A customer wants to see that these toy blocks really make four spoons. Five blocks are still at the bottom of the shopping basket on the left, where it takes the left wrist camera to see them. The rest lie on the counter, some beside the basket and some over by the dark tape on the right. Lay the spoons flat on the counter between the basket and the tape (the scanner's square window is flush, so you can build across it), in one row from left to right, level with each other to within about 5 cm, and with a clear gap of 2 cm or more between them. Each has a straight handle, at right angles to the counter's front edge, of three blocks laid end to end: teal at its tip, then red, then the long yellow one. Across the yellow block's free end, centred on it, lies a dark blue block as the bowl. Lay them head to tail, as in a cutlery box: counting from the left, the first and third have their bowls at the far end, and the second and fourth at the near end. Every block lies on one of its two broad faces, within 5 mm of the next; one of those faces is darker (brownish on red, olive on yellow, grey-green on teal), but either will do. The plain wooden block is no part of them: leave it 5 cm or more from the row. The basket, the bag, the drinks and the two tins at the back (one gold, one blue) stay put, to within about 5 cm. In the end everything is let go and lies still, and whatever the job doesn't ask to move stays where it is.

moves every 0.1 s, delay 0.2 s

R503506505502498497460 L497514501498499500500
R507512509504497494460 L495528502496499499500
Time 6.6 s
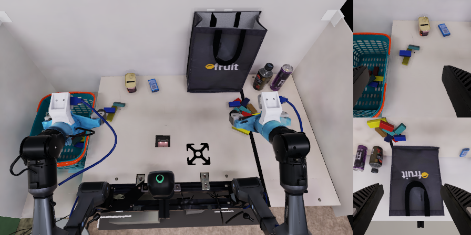C561 R565658343497566575400501496096 L426658345503564577600496500097

R515528522495489487461 L492550505491498498500
R520540532487482482480 L491563508488498497500
R525551541479474480492 L489571510487497497500
R527560545474470481500 L487575511487497498500
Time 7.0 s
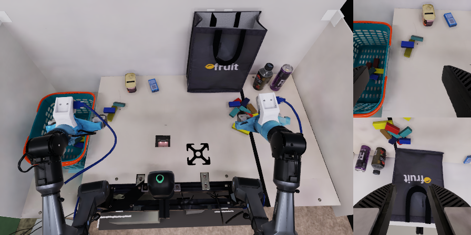C561 R569666348500570571402512488044 L423673345502572570600495503097

R530562545474469483500 L482575513486496498500
R531559546476467484500 L478574515486495498500
R533557547479466485500 L463560523485495498500
R534555547482466486500 L450547530485494498500
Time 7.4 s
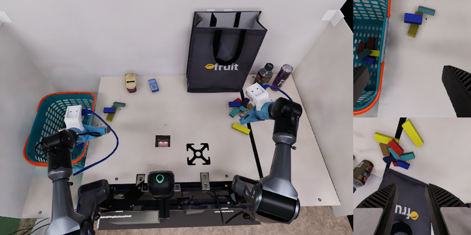C561 R579691364494592539419518444044 L416702348501585552599493509097

R533555544485467488500 L437526536486495499500
R531555541486468489500 L430510540487495500500
R521548526489477494500 L427502541488495500500
R512541513490486498500 L428506536485495500500
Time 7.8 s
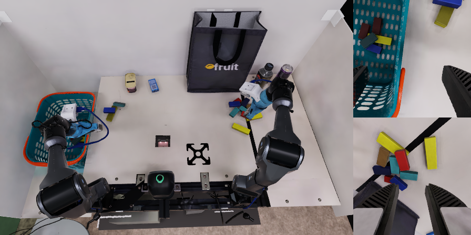C561 R588708377494598520444513418044 L399713357501593537598492516097

R505523506495494500500 L440528526482495500500
R503509504498498500500 L451546518481494500500
R502500504 L469562507482494499500
R502498504 L482568501485494499500
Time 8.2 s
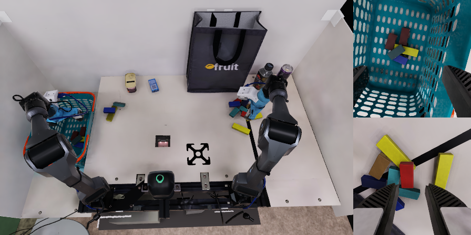C561 R591718379493599509453505412044 L377720368500598520598496522097

R502498503 L491559499488496499500
R502499503 L494547502491498500500
R502499503 L497526504495499500500
R502499503 L497510505
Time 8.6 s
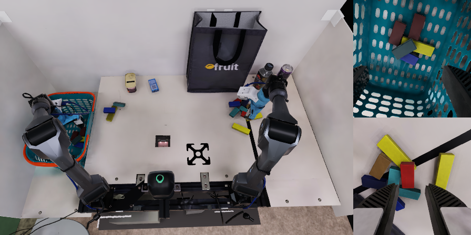C561 R591718380493599510453505412044 L374741366503600503596496527097

R502499503 L496500506
R502499503 L497498506
R502499502 L497499505
R502499502 L498499505
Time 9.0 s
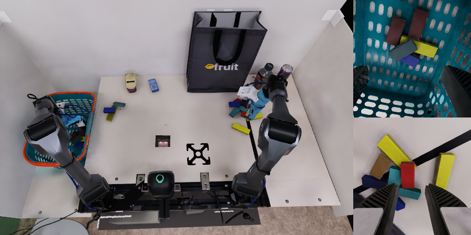C561 R591718380493599510453506412044 L374744366504600501596496527097

R502499502 L498499505
R502499502 L498499505
R502499502 L498499505
R502499502 L498499505
L498500504
L499500503
hold
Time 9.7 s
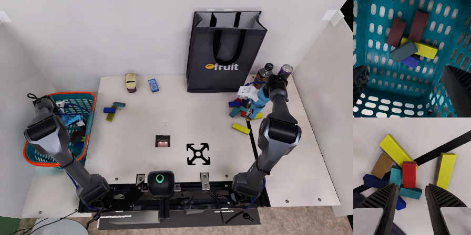C561 R591718381493599511454506412044 L373744367503600502596497528097

hold
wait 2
R504508500 L498500497500510501460
R509516501500501500500 L496498493500519501460
R509523502 L496499492499536501461
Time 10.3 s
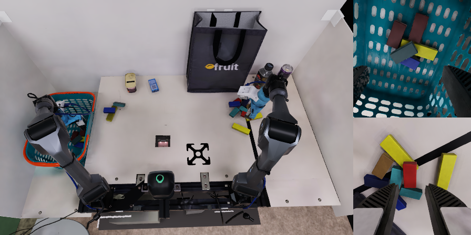C561 R591718381493599510454506411044 L373744368503600502596497527084

R507526501 L497499490499547501479
R502527500 L497499490499554501491
R500526499 L497499490499556501500
R499517499 L497515490498552500500
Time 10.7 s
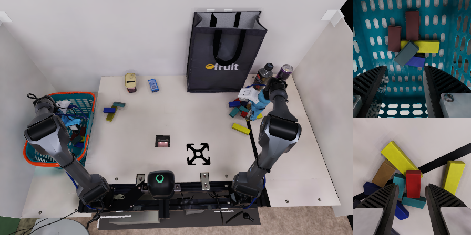C561 R594725382494599510454507412044 L373744366502600501598498481044

R499510499 L497531490498547500500
R498504499 L497540491498530499500
R498503499 L499544491498515499500
R498503498500501501460 L500539493498504499500
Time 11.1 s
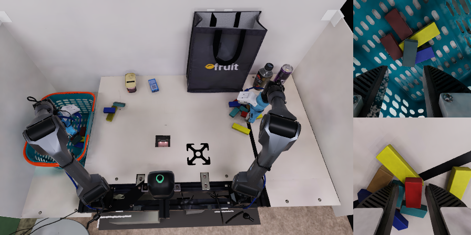C561 R594729382494599511454507411044 L371750364502600500575498433044

R498503498500501501460 L500534494
R498503498500501501471 L500531494
R498503498500501501474 L501530493499499499500
R498503498500501501474 L501520493
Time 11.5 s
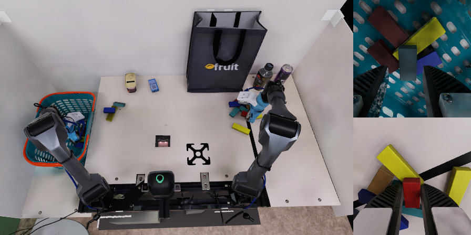C561 R594729382494599511454507411026 L371762364502600499572498431044

R498503498500501501474 L501511492
R494487499500504501490 L501505493499499499460
R491471500500506500490 L501503492499499499460
R469468497499517502490 L502503492499499498470
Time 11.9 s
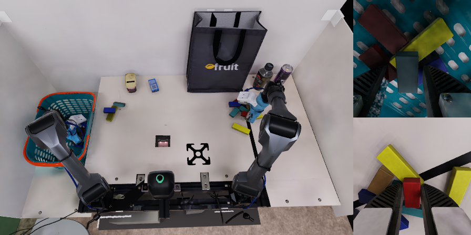C561 R594729382494599511454507412026 L371766364502600499572498431030

R449468496499526502490 L502503492498499498475
R434478494499534503490 L502503492498499499475
R428488490498537503490 L503503492498499498475
R428494488498538503490 L504485495499499499490
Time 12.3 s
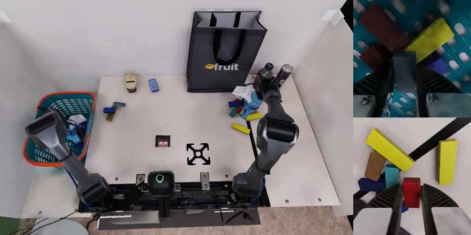C561 R580721381495599512433506426026 L371766364501600499572499431026

R429495489498538502490 L505468499500500499490
R429494492500539502490 L505446498
R429493493501539502490 L506430496
R434495494502536502490 L508421495499496499490
